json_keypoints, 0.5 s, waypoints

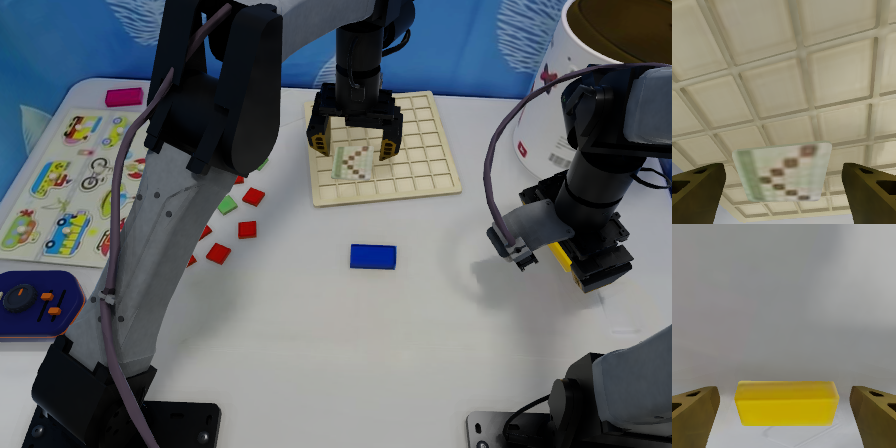R 235 -272 16, 3 -12 -99, 94 35 -1, 81. L 394 -7 21, -15 3 -99, -10 -99 -1, 73. Camera -81 -12 539, 55 4 -83, 4 -100 -3
{"right": {"points": [231.4, -258.0, 134.9, 187.8, -289.6, 16.4, 282.4, -254.0, 15.2]}, "left": {"points": [412.0, -10.7, 139.6, 389.6, -53.3, 20.3, 399.0, 38.9, 21.6]}}

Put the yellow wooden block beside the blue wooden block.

{"right": {"points": [231.5, -258.0, 134.4, 187.1, -289.8, 16.0, 282.6, -253.8, 14.5]}, "left": {"points": [410.3, -9.4, 140.3, 387.4, -51.5, 21.1, 396.8, 40.0, 22.5]}}
